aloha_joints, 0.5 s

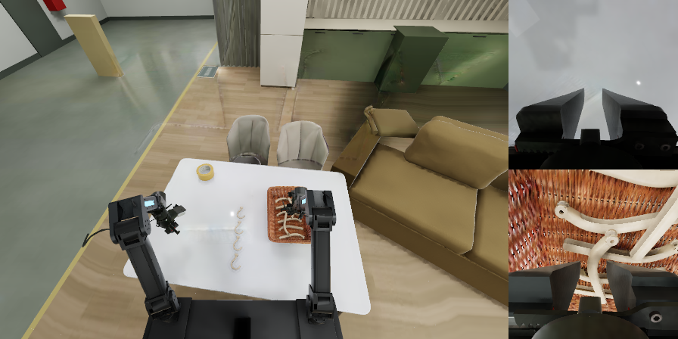R joints -2 143 82 -5 -2 -6, 492 -256 36, 38 3 -92, -7 100 0, 29. L joints 19 122 71 -38 0 58, 335 374 119, -2 0 -100, 62 78 -1, 21. Camera -90 -53 1052, 66 2 -75, 1 -100 -1
[0.336, 2.130, 1.231, -0.671, -0.005, 1.005, 0.24, -0.036, 2.502, 1.430, -0.095, -0.035, -0.099, 0.34]

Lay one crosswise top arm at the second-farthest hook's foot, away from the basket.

[0.336, 2.130, 1.231, -0.671, -0.005, 1.005, 0.25, -0.037, 2.502, 1.430, -0.095, -0.038, -0.098, 0.00]
